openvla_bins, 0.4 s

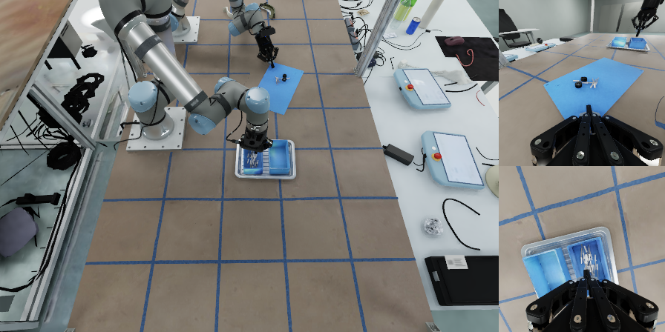R 29 -63 1073, 0 48 88, -97 -22 12, 2. L 127 -547 1410, 36 92 13, -90 38 -21, 0. Camera 993, 0 -48 -88

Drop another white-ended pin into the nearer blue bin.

129 128 129 128 128 128 0 127 128 130 129 127 128 0
